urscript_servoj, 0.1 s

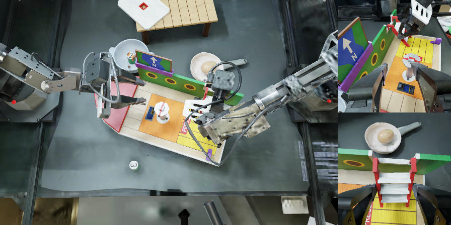R joints 25 20 2 -25 91 135, -77 -108 124, 53 -14 -83, -24 -97 1, 57. L joints -22 -18 57 -56 -28 44, -60 87 193, 3 -94 -34, -100 -4 1, 35. Camera -313 20 825, 30 -1 -95, 0 -100 1
servoj([0.4346, 0.3434, 0.0363, -0.4355, 1.5831, 2.3590]) # right
rq_move(24) # right
servoj([-0.3760, -0.3149, 1.0003, -0.9763, -0.4946, 0.7619]) # left
rq_move(112) # left

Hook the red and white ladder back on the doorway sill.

servoj([0.4094, 0.3568, 0.0223, -0.4206, 1.5986, 2.3914]) # right
rq_move(86) # right
rq_move(114) # left
